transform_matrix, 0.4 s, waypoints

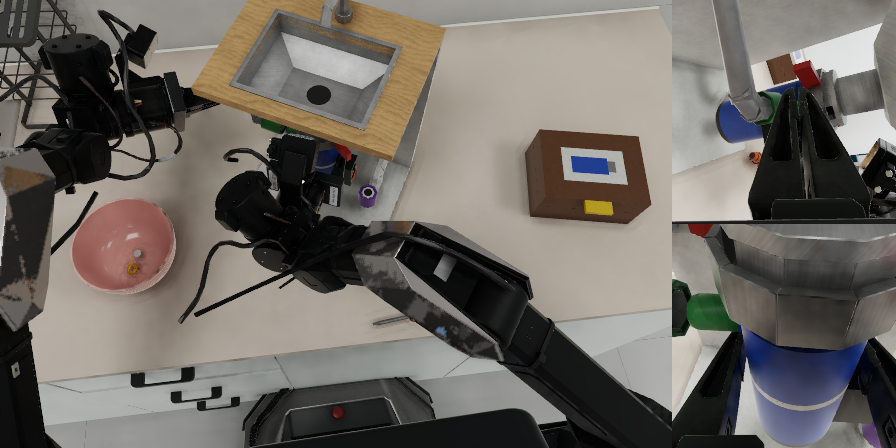R 456 -14 144, 89 -42 -15, -42 -91 1, 56. L 510 104 211, 23 -96 -17, -35 -24 90, 0. Camera 54 20 763, 41 -6 -91, -14 -99 0
right matrix: 0.144 -0.422 0.895 0.456 -0.052 -0.906 -0.419 -0.014 0.988 0.014 -0.153 0.144; gripper: 0.056
left matrix: 0.906 -0.354 0.232 0.510 0.149 -0.245 -0.958 0.104 0.396 0.903 -0.169 0.211; gripper: 0.000

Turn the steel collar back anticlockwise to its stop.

right matrix: 0.144 -0.422 0.895 0.456 -0.053 -0.906 -0.419 -0.014 0.988 0.013 -0.152 0.144; gripper: 0.044
left matrix: 0.728 -0.655 0.205 0.523 -0.018 -0.318 -0.948 0.030 0.686 0.686 -0.243 0.203
